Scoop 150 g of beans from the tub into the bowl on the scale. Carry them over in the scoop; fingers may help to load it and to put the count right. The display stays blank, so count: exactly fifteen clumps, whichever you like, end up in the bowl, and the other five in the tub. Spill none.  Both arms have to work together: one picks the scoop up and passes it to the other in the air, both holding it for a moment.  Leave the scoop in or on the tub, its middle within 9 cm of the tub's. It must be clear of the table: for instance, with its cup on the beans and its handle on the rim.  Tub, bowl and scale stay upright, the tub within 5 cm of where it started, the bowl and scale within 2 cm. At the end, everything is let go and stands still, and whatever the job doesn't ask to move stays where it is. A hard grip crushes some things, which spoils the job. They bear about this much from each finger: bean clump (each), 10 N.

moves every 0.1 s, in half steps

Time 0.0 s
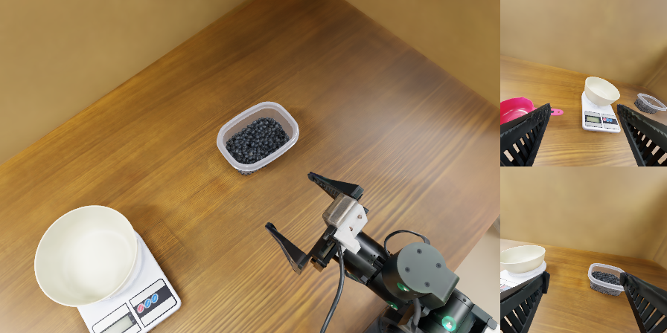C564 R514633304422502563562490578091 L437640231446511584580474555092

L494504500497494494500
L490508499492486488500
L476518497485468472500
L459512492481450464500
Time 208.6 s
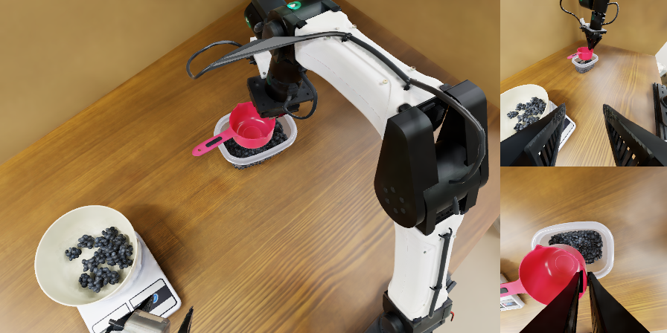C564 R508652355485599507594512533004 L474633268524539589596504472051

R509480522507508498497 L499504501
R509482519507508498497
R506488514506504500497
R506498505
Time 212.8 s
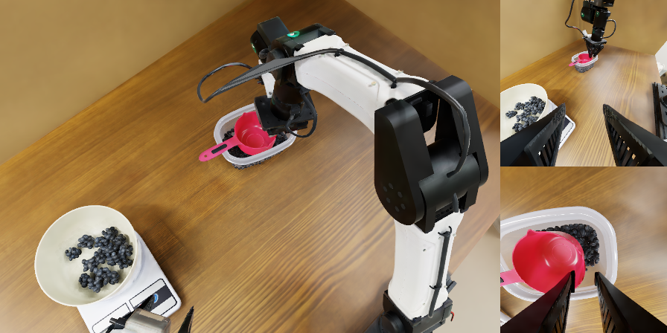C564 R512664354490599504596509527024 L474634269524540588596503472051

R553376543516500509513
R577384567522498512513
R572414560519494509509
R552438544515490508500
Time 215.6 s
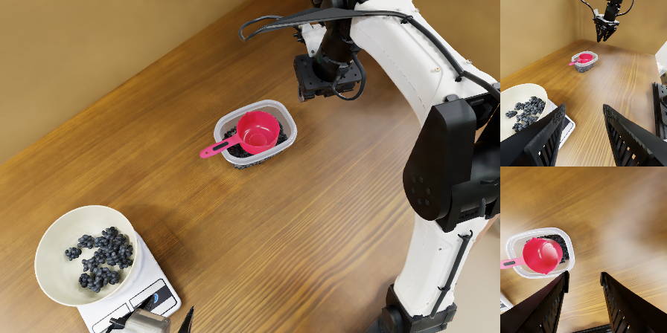C564 R527647363486598511595511528039 L474634269524540588596503472051

done
